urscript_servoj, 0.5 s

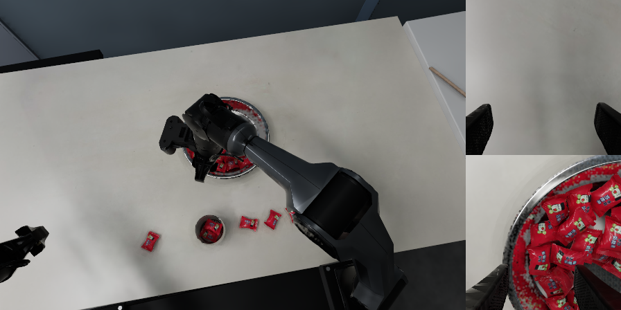R joints 37 123 -98 4 68 -33, 345 -23 82, 0 4 -100, 91 -41 -1, 53. L joints 24 54 -43 -1 60 -7, 202 367 160, 42 4 -91, 40 -90 14, 84. Camera 115 -43 760, 31 -5 -95, -18 -98 -1
servoj([0.6373, 2.1394, -1.7168, 0.0666, 1.1894, -0.5700]) # right
rq_move(120) # right
servoj([0.4172, 0.9390, -0.7566, -0.0260, 1.0465, -0.1284]) # left
rq_move(41) # left

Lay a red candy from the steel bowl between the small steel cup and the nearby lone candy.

servoj([0.6186, 2.1596, -1.7199, 0.0691, 1.2039, -0.5897]) # right
rq_move(121) # right
rq_move(40) # left
